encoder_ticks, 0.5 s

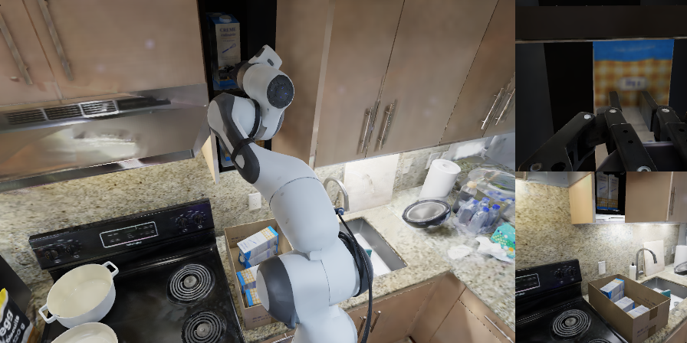R joints 23 -7 -17 -85 17 162 -17, 680 65 947, 98 19 -10, -19 98 2, 26. Camera -253 157 1198, 81 -15 -57, -18 -98 -1
2312,1966,1860,1080,2245,3896,1854,26

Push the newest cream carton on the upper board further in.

2315,2048,1842,1174,2298,3861,1815,26
